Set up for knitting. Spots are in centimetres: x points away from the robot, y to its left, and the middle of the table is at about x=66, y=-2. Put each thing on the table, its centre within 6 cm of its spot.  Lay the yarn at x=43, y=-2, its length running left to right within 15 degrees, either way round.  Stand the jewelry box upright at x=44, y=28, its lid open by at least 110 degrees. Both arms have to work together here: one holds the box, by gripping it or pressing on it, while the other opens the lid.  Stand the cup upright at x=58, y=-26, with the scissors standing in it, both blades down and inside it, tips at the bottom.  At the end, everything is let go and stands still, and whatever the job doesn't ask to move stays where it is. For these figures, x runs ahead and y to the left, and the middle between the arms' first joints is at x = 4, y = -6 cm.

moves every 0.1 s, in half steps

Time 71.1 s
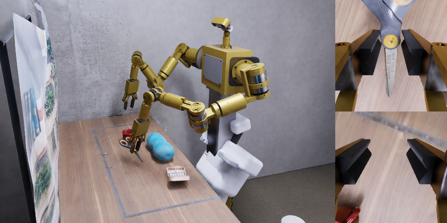C520 R428689778479595523575501566044e482649781 L447708659471590531576502565025e535629599

L393394774552518541490e492536617
L422390765552516537490e500534620
L447400733546510532490e510530616
L473416708539508524490e516526609
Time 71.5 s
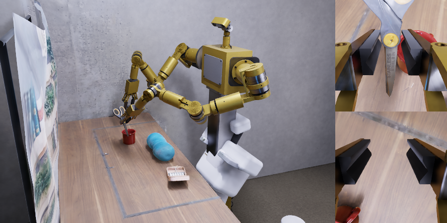C520 R428689778479595523575501566044e482649781 L429685710453563562581503558025e535635622

L493440667533504516490e519520593
L505460622525502511490e520518569
L510482574514502505490e514510541
L508496530e505502516
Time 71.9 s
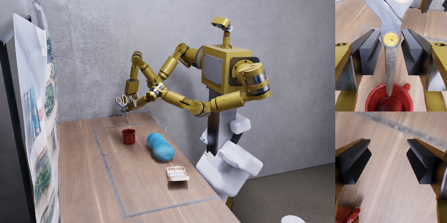C520 R428689778479595523575501566044e482649781 L429677732450549572582501557025e538638635

L502500506
hold
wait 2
L500516496e502504500
L501556488e510516499
